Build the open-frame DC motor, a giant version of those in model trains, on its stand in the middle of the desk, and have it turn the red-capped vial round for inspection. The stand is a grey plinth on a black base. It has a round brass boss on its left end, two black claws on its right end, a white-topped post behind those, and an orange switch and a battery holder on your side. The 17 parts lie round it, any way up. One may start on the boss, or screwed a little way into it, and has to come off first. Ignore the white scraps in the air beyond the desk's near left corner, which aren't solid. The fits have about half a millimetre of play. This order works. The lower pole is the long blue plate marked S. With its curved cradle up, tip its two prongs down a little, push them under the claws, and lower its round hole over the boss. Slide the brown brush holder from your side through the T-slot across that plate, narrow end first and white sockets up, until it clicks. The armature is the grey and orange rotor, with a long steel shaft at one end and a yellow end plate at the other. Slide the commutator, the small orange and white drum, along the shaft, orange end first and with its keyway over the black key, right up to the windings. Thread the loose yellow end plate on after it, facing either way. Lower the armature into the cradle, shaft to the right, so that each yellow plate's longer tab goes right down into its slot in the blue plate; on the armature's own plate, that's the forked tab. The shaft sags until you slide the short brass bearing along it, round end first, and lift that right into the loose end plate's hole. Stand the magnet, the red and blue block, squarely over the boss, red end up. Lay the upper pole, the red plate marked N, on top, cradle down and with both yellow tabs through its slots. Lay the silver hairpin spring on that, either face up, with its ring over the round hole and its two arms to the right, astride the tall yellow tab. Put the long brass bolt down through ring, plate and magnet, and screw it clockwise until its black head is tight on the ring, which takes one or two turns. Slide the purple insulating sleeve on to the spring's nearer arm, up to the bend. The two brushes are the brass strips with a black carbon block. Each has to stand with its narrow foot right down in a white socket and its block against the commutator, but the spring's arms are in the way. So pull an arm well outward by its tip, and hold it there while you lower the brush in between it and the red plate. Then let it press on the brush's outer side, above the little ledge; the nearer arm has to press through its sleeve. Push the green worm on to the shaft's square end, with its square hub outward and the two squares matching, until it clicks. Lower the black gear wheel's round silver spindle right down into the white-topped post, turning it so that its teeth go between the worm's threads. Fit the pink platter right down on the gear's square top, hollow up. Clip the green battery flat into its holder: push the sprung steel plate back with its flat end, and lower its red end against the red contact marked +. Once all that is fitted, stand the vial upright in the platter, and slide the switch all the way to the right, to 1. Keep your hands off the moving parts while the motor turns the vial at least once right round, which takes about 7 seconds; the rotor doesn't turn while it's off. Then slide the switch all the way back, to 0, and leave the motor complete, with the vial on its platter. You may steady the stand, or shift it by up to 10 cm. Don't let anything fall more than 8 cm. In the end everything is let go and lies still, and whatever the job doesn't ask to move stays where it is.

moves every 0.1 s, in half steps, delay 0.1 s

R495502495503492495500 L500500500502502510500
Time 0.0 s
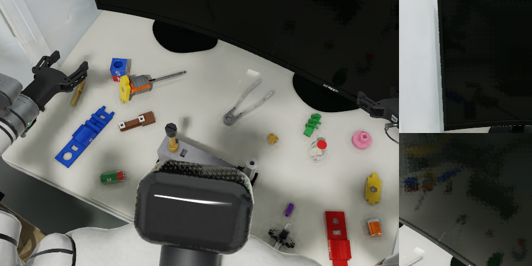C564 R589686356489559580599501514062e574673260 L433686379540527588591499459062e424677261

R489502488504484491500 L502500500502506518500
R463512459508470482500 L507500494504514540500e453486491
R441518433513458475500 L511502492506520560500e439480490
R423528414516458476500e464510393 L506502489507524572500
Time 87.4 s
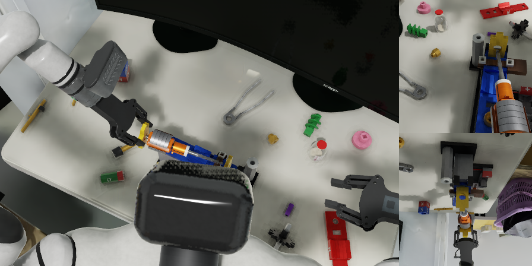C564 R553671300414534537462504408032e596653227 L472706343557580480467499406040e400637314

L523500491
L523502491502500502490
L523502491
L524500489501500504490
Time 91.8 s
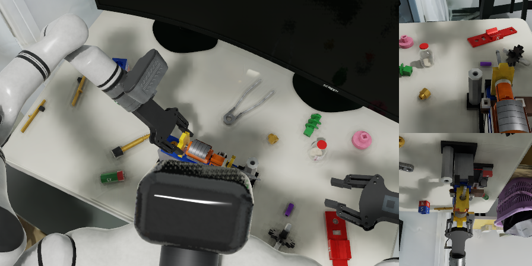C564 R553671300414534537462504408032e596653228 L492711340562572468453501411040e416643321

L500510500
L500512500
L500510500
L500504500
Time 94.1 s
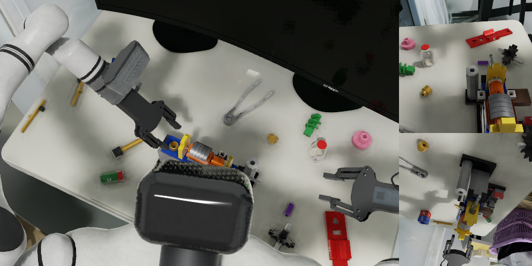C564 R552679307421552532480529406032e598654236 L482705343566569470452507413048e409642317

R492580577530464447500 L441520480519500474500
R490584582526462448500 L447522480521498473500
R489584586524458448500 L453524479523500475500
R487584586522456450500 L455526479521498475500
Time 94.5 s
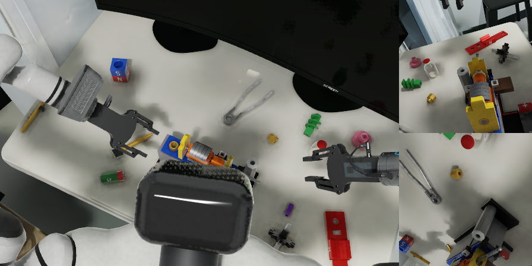C564 R550697322437574524521546414032e599655254 L471710339577560479453531417048e399648306

R487584586517456456500 L459526478521498473500
R489582584514456458500 L458526476523498473500
R488580582512456461500 L465520479523496475500
R486582579511456463500 L472514483523496475500
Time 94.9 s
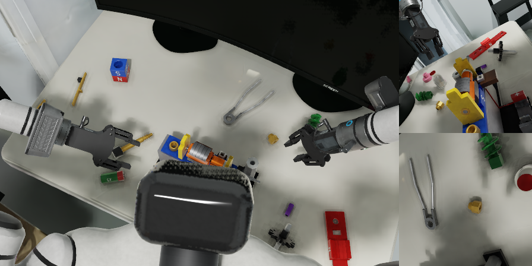C564 R549715339456589516561542432032e594653276 L462715334588547489462554425048e397654297

R484578571506462470500 L483508489517498482500
R482574561503466475500 L495502495510498488500
R486556540501482487500 L500496502507498492500
R486536521502494498500 L502498502
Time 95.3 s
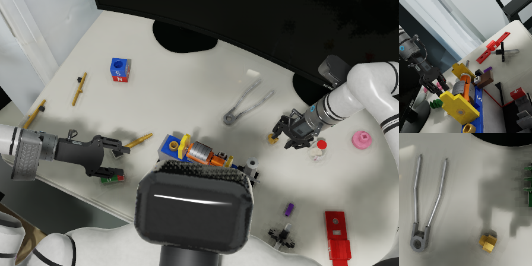C564 R546730351469595510580532449032e585651290 L459716333592539494468564430048e398657294

R497520507 L502496502
R498506502
hold
L501498504
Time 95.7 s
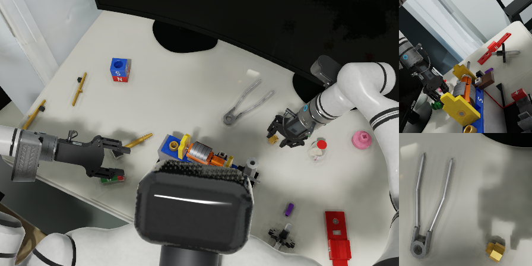C564 R545732352469595510580532450032e583652292 L460716333592539495468565430048e398657294

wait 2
R502500500504492497500
R502500500507484494500
R506500499516468489500
R512498498523452483500
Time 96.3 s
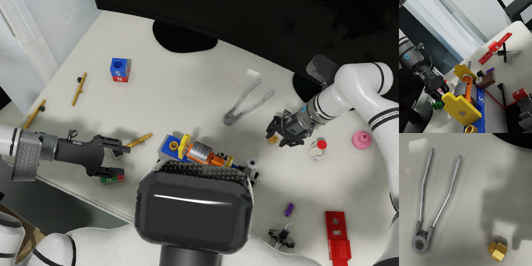C564 R545732352472595512588531464032e584652291 L460716333592539495469565430048e398657294

R513494495525442481500
R517492494524438479500
R517492494524436477500
R517494494523436475500
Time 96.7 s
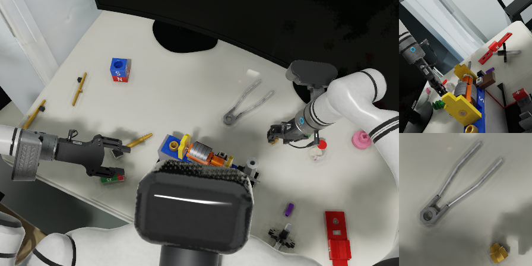C564 R547731351479596518597519513032e588651289 L460716333592539495469565430048e398657294

R516502497521442475500
R516508497519446476500
R510520500511468485500
R507528503503490495500
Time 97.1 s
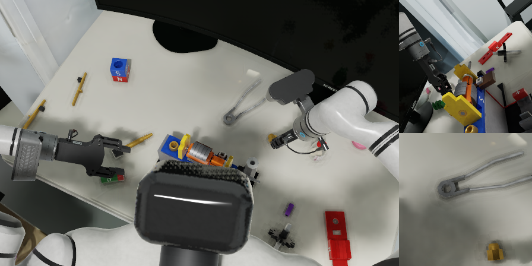C564 R549732350486596524587501549032e590650287 L460716333592539495469565430048e398657294

R504520501
R498506498
hold
hold
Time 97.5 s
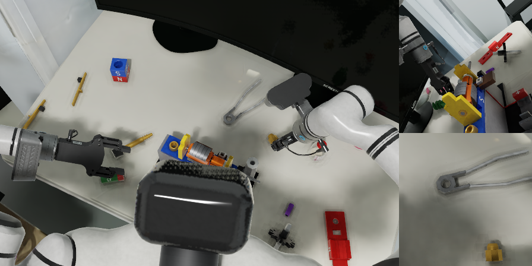C564 R549735351486596524587500549032e589651287 L460716333592539495469565430048e398657294

R496514509
R491524516
R487520517
R488516513
R493516508
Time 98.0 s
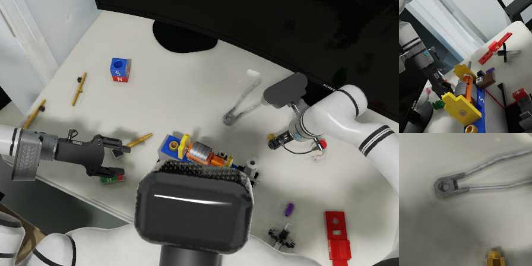C564 R548739354486596524587500549032e587652289 L460716333592539495469565430048e398657294

R495516505
R496510503
R496508503
R498510502
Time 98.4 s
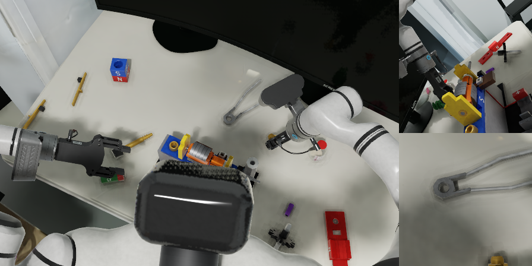C564 R547741354486596524587500549032e585653289 L460716333592539495469565430048e398657294

R498512502
R496512503
R496508503
R498504502
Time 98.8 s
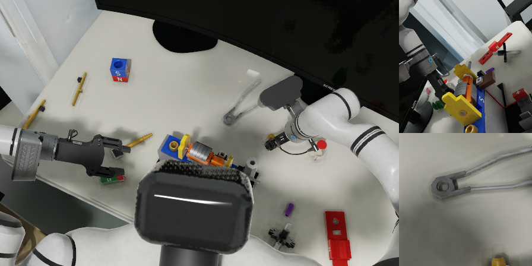C564 R547744355486596524587500549032e584653290 L460716333592539495469565430048e398657294

hold
hold
hold
hold
R500500500500498500468
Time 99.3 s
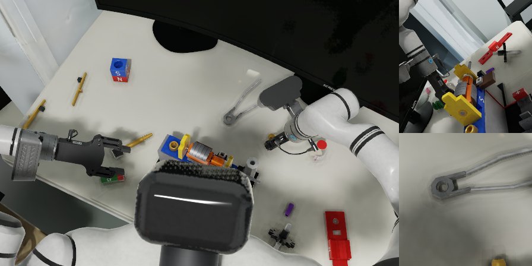C564 R547744355486596524587500549032e584653290 L460716333592539495469565430048e398657294

R500500500500498498468
R500500500500500500479
R500500500500500500479
R500500500500500500479
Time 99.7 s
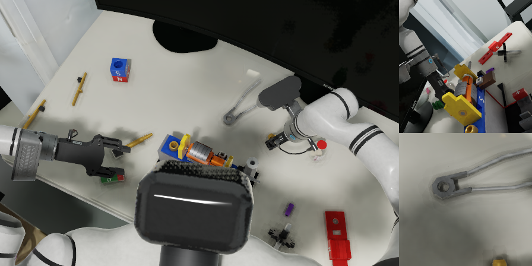C564 R547744355486596524587500550022e584653290 L460716333592539495469565430048e398657294

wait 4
R500486500
R500474500
R499448484496494503490
R499430465493490506490
R500434443484478511490
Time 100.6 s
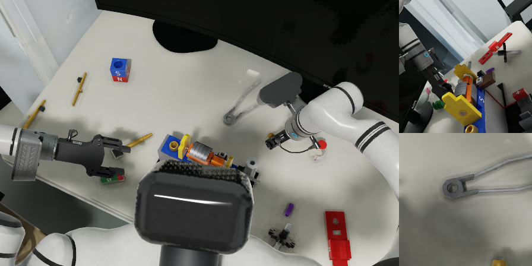C564 R545734351483596521584504554022e588649290 L460716333592539495469565430048e398657294

R502446422475468517490
R501454414474468522490
R496456413476468523490
R494462411476468523490
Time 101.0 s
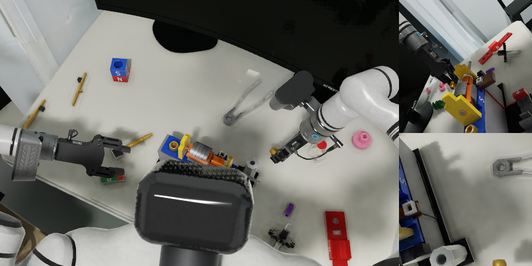C564 R544724334466594497566525571022e593644289 L460716333592539495469565430048e398657294

R492464414477468525490
R486470423479470527490
R481476430479474527490
R475490456487484517490
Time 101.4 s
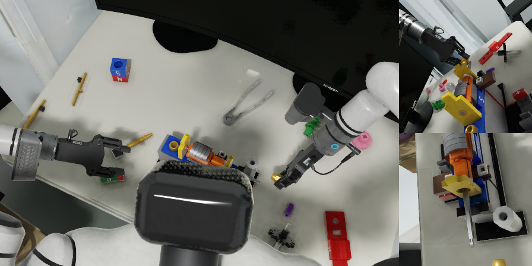C564 R542718317453584474542547578022e595643288 L460716333592539495469565430048e398657294

R470502482495492507490
R480504494
R492502500e494512499
Re495510497
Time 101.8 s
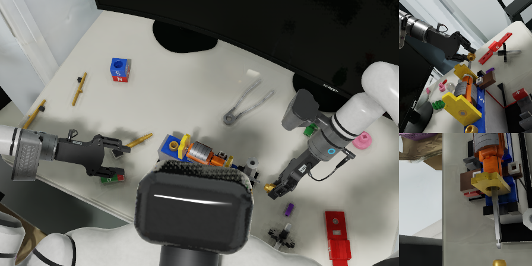C564 R538718315452583471538550578022e593644289 L460716333592539495469565430048e398657294

hold
hold
hold
R493498506
R484498511
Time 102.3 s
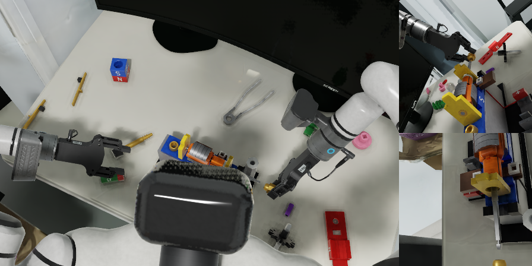C564 R538719315452582470538550578022e592645290 L460716333592539495469565430048e398657294

R478498513
R480498510
R482498510
R482500510
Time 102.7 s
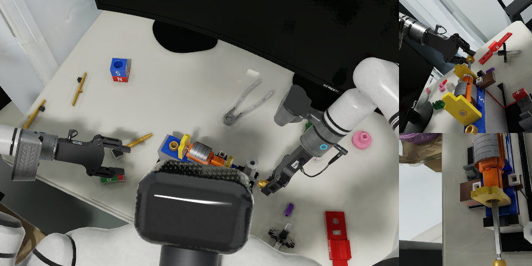C564 R534718317451582471538550578022e589645292 L460716333592539495469565430048e398657294

R476500513
R471500516
R467498517
R468498515
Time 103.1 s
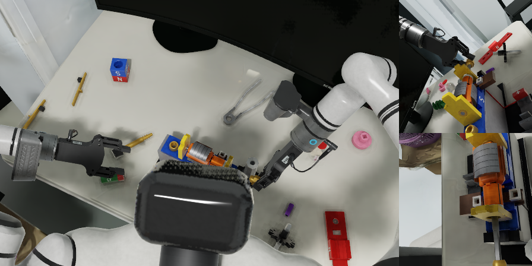C564 R529718320451582471538550578022e586645295 L460716333592539495469565430048e398657294

R470498514
R474500514
R480500510
R483496508
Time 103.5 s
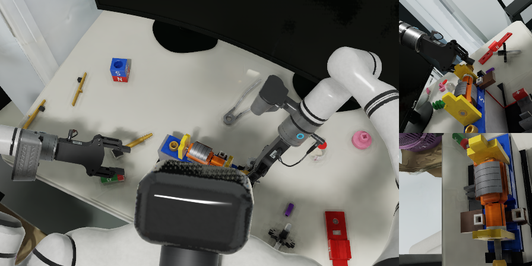C564 R524718323451582471538550578022e582645298 L460716333592539495469565430047e398657294

R487496507500502498490
R489496506
R489494504499500496490
R487494505
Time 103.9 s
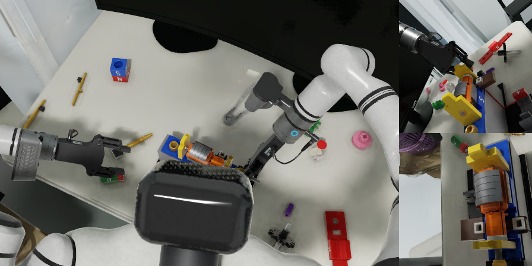C564 R522717324452583471540550577022e581644299 L460716333592539495469565430047e398657294

R487494505
R492496502
R496498501
hold
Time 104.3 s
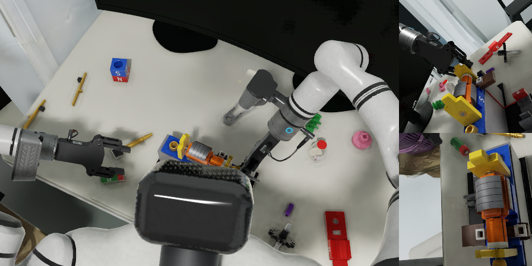C564 R520716324453583471540550577022e579643301 L460716333592539495469565430047e398657294

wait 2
R492498502
R489498504
R489498506
R489500506
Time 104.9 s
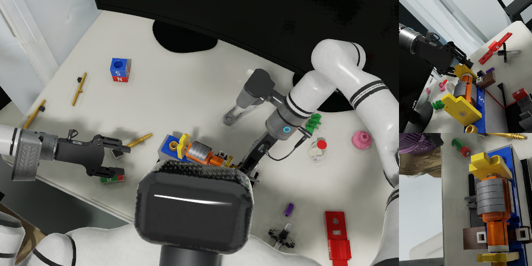C564 R519716325453583470540550577022e578643301 L460716333592539495469565430047e398657294

R487500507
R489500506
R493500506
hold
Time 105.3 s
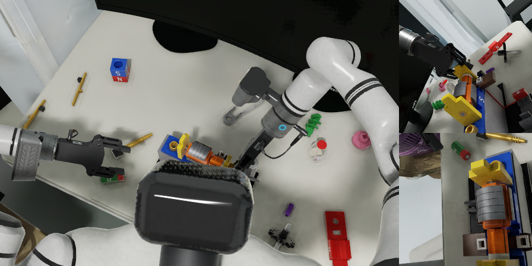C564 R517716326453583470540550577022e577643302 L460716333592539495469565430047e398657294

hold
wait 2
R498500500500500502514
R498500500500500502507
R498500500500502500505
